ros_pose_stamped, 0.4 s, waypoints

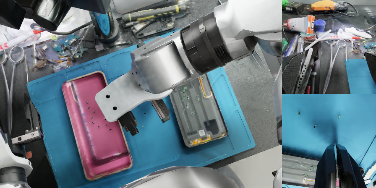R 217 -87 13, -1 0 -100, 100 6 -1, 2. L 292 134 84, 92 -17 -36, -17 -99 3, 82. Camera 97 -2 745, 17 -9 -98, -46 -89 0
right_pose: {position: {x: 0.2173, y: -0.0867, z: 0.0125}, orientation: {x: -0.687, y: -0.727, z: 0.002, w: 0.005}}
right_gripper: {position: 0.0022}
left_pose: {position: {x: 0.2917, y: 0.1345, z: 0.0838}, orientation: {x: 0.821, y: -0.060, z: 0.564, w: 0.062}}
left_gripper: {position: 0.0822}

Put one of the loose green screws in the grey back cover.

right_pose: {position: {x: 0.2193, y: -0.0870, z: 0.0264}, orientation: {x: -0.686, y: -0.727, z: 0.002, w: 0.005}}
right_gripper: {position: 0.0000}
left_pose: {position: {x: 0.2917, y: 0.1344, z: 0.0838}, orientation: {x: 0.821, y: -0.060, z: 0.564, w: 0.063}}
